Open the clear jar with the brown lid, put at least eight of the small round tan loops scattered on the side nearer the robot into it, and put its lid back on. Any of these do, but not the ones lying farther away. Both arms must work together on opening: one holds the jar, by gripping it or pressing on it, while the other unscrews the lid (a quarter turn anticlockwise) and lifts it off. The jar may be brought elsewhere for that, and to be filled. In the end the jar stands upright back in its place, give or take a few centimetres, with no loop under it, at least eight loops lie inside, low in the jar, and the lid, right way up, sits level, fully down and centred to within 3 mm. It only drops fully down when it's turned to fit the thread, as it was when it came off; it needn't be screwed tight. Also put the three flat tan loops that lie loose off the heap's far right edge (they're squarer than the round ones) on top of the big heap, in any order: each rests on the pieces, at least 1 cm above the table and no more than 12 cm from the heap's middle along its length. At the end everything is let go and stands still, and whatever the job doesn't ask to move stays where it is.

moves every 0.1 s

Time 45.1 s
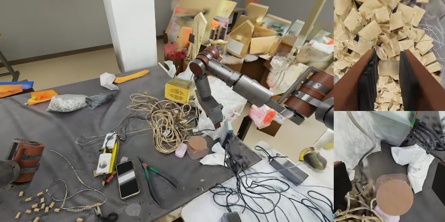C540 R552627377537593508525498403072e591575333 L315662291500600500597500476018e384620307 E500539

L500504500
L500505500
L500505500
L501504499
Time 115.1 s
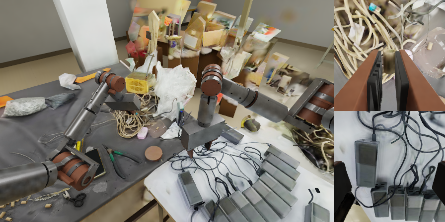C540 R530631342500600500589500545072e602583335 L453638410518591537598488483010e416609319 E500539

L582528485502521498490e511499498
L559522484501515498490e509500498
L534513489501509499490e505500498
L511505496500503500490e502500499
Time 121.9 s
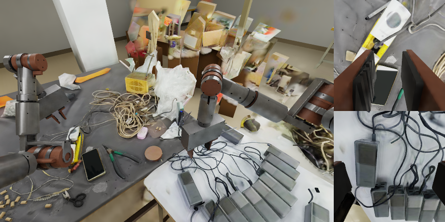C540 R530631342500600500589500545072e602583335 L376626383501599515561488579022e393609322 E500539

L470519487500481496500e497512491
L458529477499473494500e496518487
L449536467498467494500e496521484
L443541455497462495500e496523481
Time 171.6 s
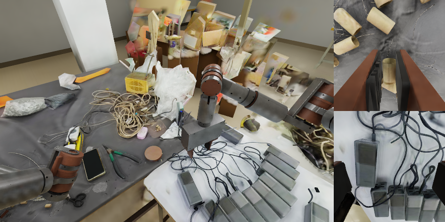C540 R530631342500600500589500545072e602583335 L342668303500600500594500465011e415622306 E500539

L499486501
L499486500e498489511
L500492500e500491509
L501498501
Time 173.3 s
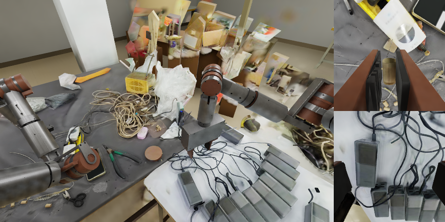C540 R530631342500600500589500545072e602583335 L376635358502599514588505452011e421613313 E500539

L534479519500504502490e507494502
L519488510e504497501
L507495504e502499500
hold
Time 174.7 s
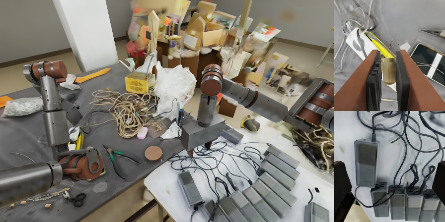C540 R530631342500600500589500545072e602583335 L396626384496596528585518450011e423610315 E500539

L547493545509502500490e499498503
L556495543508502499490e499497504
L564499539508502498490e499497504
L569504532507502496490e500498503
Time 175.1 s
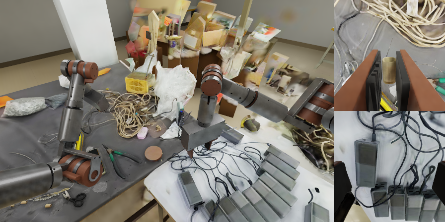C540 R530631342500600500589500545072e602583335 L422624403500591541584522451011e423609316 E500539

L573509524505501495490e500497503
L573514516503501494490e500497503
L571519508501501493490e501497503
L566523501499499493490e501497503
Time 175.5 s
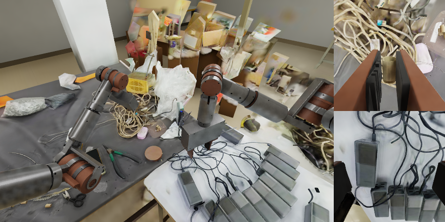C540 R530631342500600500589500545072e602583335 L450630410509589545586516452011e423608317 E500539

L559525496498498494490e502497503
L551526493497498494490e502497502
L544527490497497495490e502498501
L534524490497497496490e501499501
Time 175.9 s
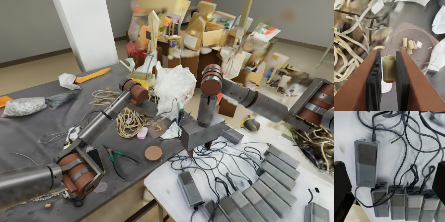C540 R530631342500600500589500545072e602583335 L475642407516590541590504456011e424607318 E500539

L526520490497498497490e501499501
L517515493498498498490e501499501
L509509496498499499490e500499500
L503503498e500500500
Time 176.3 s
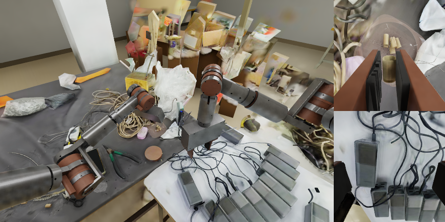C540 R530631342500600500589500545072e602583335 L482649404518591538591500458011e424607318 E500539

hold
hold
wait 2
L501506502
L502511505
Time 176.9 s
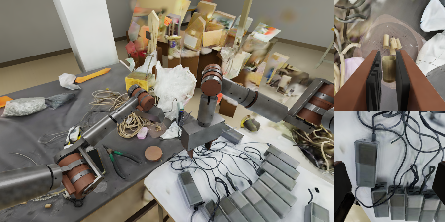C540 R530631342500600500589500545072e602583335 L482650405518591538591500458011e424606319 E500539

L502513505
L502510504e490495508
L502510504e488494509
L500511506
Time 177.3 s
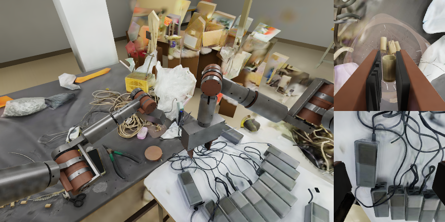C540 R530631342500600500589500545072e602583335 L483655407518591538591500458011e422604321 E500539

L501512505
L502513505
L502512505e496494506
L502512505e495492507
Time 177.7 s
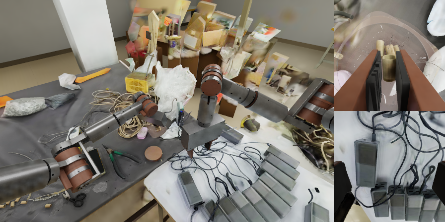C540 R530631342500600500589500545072e602583335 L485661409518591538591499458011e422602322 E500539

L501512506
L502510504
L501505501500500500514
L500501500500500500506
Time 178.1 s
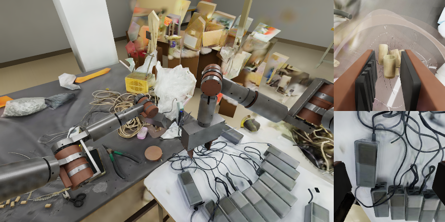C540 R530631342500600500589500545072e602583335 L485664411518591538591500458020e423600323 E500539

hold
hold
hold
hold
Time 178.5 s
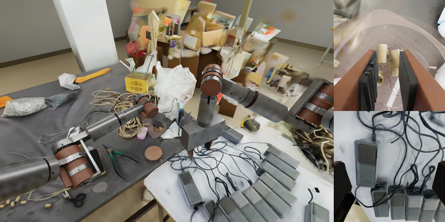C540 R530631342500600500589500545072e602583335 L485664411518591538591500458017e423600323 E500539

hold
L499494498
L498489496
L498488495e486501505
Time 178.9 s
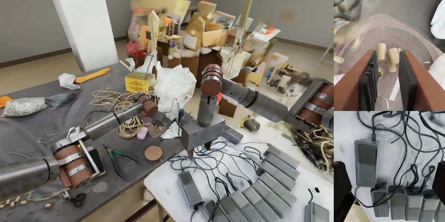C540 R530631342500600500589500545072e602583335 L485661410518591538591500458017e422601323 E500539

L497489495e485499506
L496488496
L498492497
L498493497
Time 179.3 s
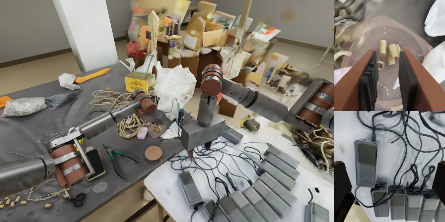C540 R530631342500600500589500545072e602583335 L484656408518590539591500458017e417600325 E500539

L498489495
L498488495e489497505
L498488495e488495506
L496488496
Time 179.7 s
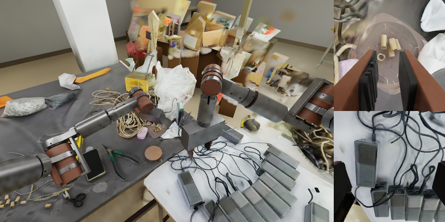C540 R530631342500600500589500545072e602583335 L483651405518591538591500458017e414600326 E500539

L499492497
L499492497500500500513
L498488495500500500513
L499493498
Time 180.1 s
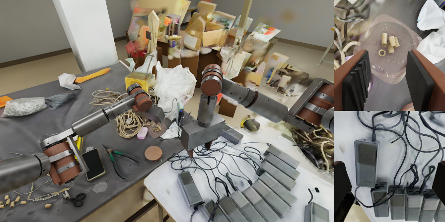C540 R530631342500600500589500545072e602583335 L482647403518591538591500458030e412600326 E500539

hold
hold
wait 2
L496497501500499500500e498502500
L486490505500496500500e496503499
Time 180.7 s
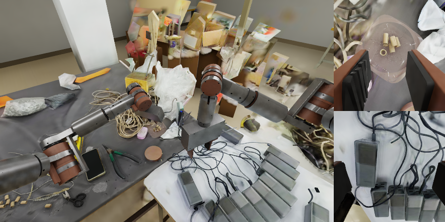C540 R530631342500600500589500545072e602583335 L482647403518591538591500458030e412600326 E500539

L472482510500492499500e494505499
L457475513500489498500e491507498
L443470514499485498500e490507497
L429469511498481498500e490507497
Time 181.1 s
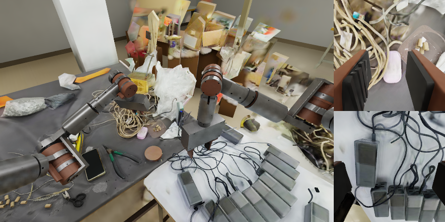C540 R530631342500600500589500545072e602583335 L459634409511591540598498478030e408603325 E500539

L416471505497478498500e489509496
L406476496495476497500e489510495
L404483485494474496500e490511494
L403490472492472495500e490510494
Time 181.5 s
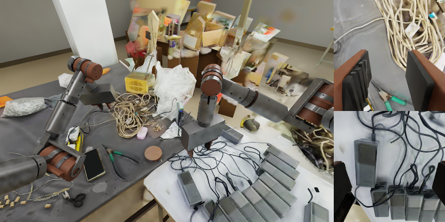C540 R530631342500600500589500545072e602583335 L417625404500594534598494517030e404607323 E500539

L410496463490473494500e491509494
L422501456490475494500e493508494
L437505454491477493500e494508494
L453506458492481493500e496507495
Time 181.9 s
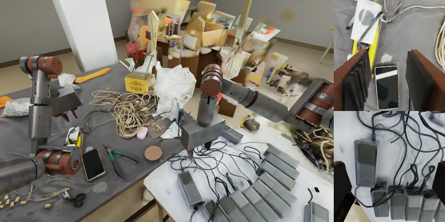C540 R530631342500600500589500545072e602583335 L386625384499598519585491552030e401610320 E500539

L468505467494486495500e497504496
L483503480496492498500e498503498
L495502493498497499500e499501499
hold
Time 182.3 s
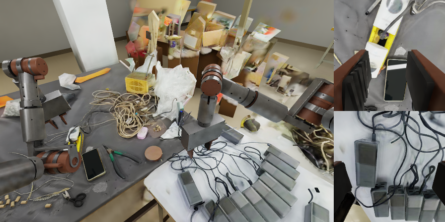C540 R530631342500600500589500545072e602583335 L380626377501599515579491561030e400611320 E500539

hold
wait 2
L496502499500498500500e499502499
L486508494500493498500e497505496
L474516487500487496500e495510493
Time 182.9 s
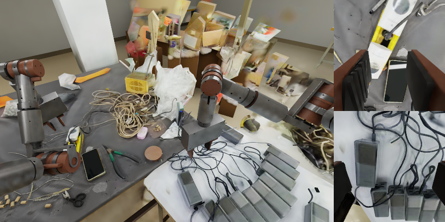C540 R530631342500600500589500545072e602583335 L376629375502599514574489567030e399613318 E500539

L462523479499481496500e494513489
L452529470498476495500e492516487
L446534460498472495500e491518484
L444537449497470496500e491520482
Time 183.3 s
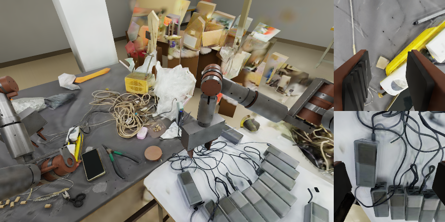C540 R530631342500600500589500545072e602583335 L354642360503599513542487590030e396620313 E500539

L445538440496468497500e491519481
L448537432496467498500e492518481
L454534427495468499500e492517481
L462530426494470499500e492515483
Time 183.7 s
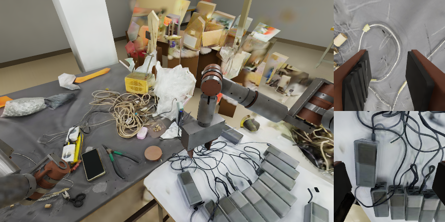C540 R530631342500600500589500545072e602583335 L333657330501600507495493600030e393627305 E500539

L471525431494473499500e493512485
L479519440495477500500e495510487
L487513454496484500500e497507490
L494507473498491500500e498504495
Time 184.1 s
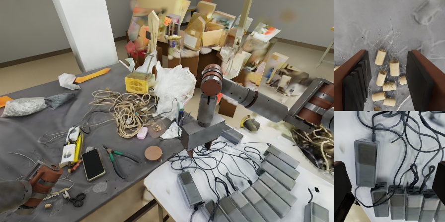C540 R530631342500600500589500545072e602583335 L325664308500600501466499594030e391631300 E500539

L498502490499497500500e500501498
hold
hold
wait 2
L501505500e503501498
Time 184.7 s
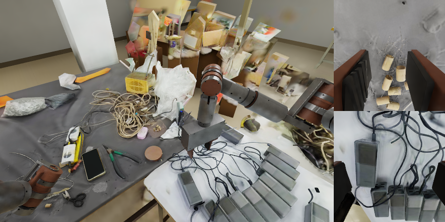C540 R530631342500600500589500545072e602583335 L325665306499600500464500593030e390631299 E500539

L502513500e508504495
L503514499e509504494
L503507499e505502497
L501502500
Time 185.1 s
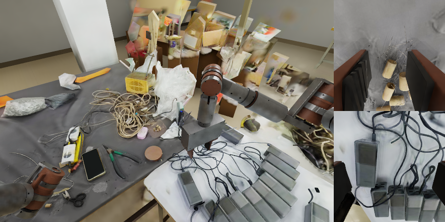C540 R530631342500600500589500545072e602583335 L325669306499600500464500593030e393633298 E500539

hold
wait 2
L501502500
L501504500
L501506500
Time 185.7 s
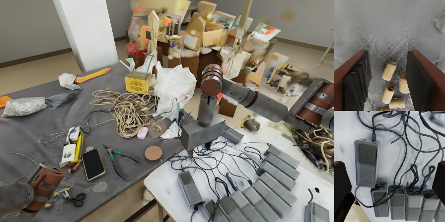C540 R530631342500600500589500545072e602583335 L325670306499600500464500593030e393633297 E500539

L501507500
L501505500e507497504
L501503500e506495506
L501503501501499500470
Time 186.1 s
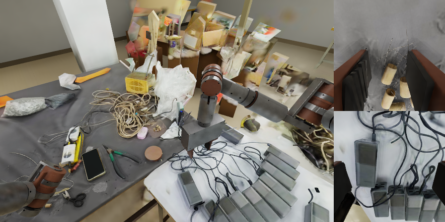C540 R530631342500600500589500545072e602583335 L325671306498600501463498593020e395632299 E500539

L500503500500499500470
L501502498499501500490
L502504498499501499490
L501502499500500499490
